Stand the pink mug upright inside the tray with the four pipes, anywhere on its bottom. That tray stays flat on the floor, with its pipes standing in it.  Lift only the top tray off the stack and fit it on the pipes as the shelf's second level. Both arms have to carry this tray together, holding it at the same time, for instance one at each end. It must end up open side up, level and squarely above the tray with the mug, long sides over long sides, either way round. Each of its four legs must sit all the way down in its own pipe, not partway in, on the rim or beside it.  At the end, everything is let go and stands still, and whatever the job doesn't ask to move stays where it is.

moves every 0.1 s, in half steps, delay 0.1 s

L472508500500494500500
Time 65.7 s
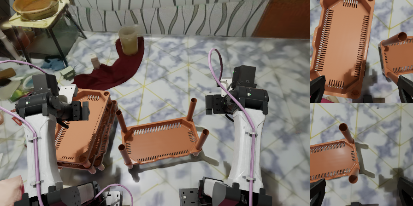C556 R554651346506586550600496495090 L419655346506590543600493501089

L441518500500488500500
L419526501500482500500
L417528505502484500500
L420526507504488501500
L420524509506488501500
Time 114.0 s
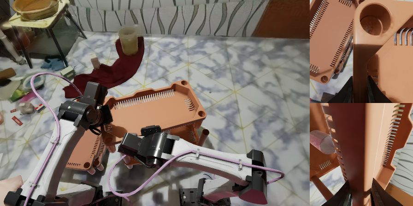C556 R494664326500561579487421560021 L442664345498590544595488528013

R533488507517516494490 L547502537507518491490
R531488508517514494490 L544502534507516491490
R527488510517512494490 L542500532507514491490
R527488510517512494490 L540500532507514491490
R527486510517512494490 L540500532507514491490
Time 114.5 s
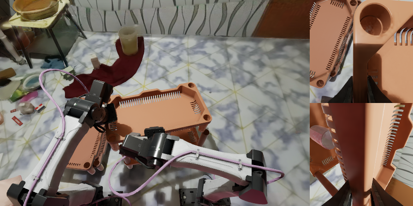C556 R498665325506561579491421561021 L447665347501590544597488522013

R525486509517512494490 L538500529507512491490
R523486509517510494490 L533498527507512491490
R519486511517508494490 L527498524507510491490
R514484512517506494490 L525498524507508491490
R514484512517506494490 L523498523507508491490
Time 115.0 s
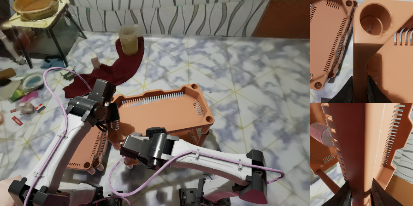C556 R499665325508561579493421561021 L449665348503590544597488519013

R514484512517506494490 L523498523507508491490
R514486512515506494490 L523498521505508493490
R511488510515504494490 L518500517505506493490
R509488507511502495490 L513500510503502494490
R505490507509500495490 L507500505
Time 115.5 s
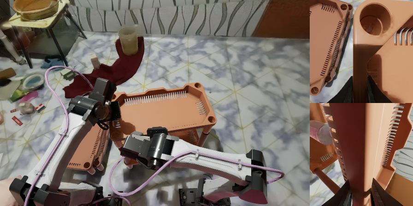C556 R500665326511558581493419558021 L451665351506588546598485515013

R501492504506500497490 L504504499
R500494502 L501506496
R498496502 L499506496
R498496502 L497506494
R496498501 L497506494
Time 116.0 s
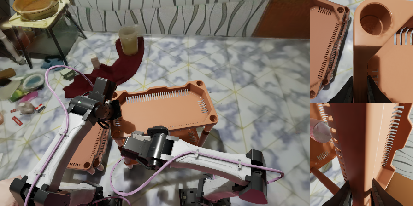C556 R501664326512555582493418556021 L452664352508588548598483514013

R496498501 L497506494
R496498501 L497506494
R496498501 L497506494
R496498501 L497506494
R496498501 L497506495
R498498502 L497506495
R498498502 L497506495
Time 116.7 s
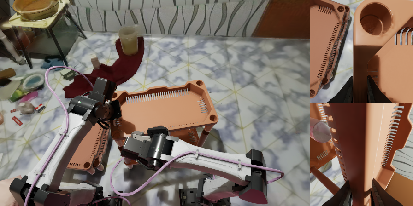C556 R501664326512555583492418556021 L452664351508588547597483515013

R498498502 L496504497
R496498501 L498504498
R498506502498498500490 L496512497498500500490
R498514500 L494520497496502499490
R496518499496498497490 L494524497
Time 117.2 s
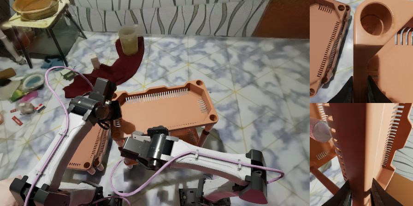C556 R501664326512555583491418556021 L452665351508588546597483516013

R496518499 L494520497496504497490
R496510499 L496512497
R494514499 L496512497
R496516499 L496514499
R496520499 L496518499
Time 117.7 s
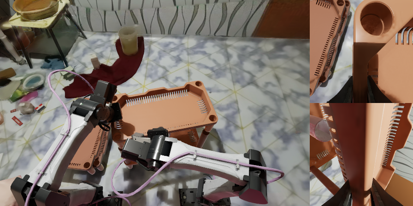C556 R502667326513555582489418557021 L452669351509589545597482517013

R496514499 L496510499502506502490
R496508499 L496504499502506502490
R496504499 L496498499502506502490
R496502499 L494496499502506502490
R496502499 L496496499502506502490
R496502499 L496496499502506502490
L496496499502506502490
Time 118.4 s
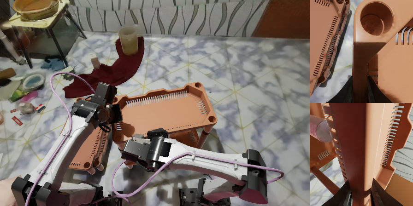C556 R501669326513555582488418557021 L452671351509589544597481518013

L498498500502506502490
L500498500502506502490
L502498500502506502490
L502498500502506502490
L502498500502506502490
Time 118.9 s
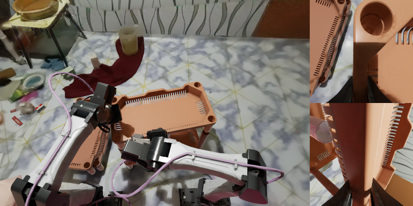C556 R501669326512555582488418556021 L451671350509589545597481518013

R500504498 L502500502498504502490
R500508498 L500504502495500503490
R500506498 L500504502
R500506498
hold
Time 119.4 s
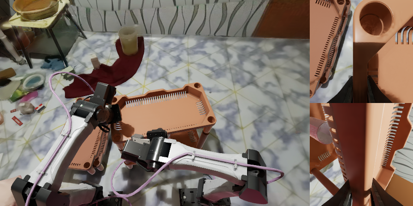C556 R501669326512556582489418557021 L451671351509589544597482516013

hold
hold
hold
hold
hold
